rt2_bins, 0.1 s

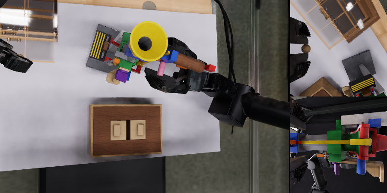R 408 -6 275, 27 93 26, -96 29 -3, 56. L 405 291 215, 1 -38 -93, -62 -73 29, 19. Camera 292 202 876, 4 -30 -95, -1 -95 30

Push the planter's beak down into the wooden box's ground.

0 130 134 129 128 128 127 81 128 128 128 128 128 128 215
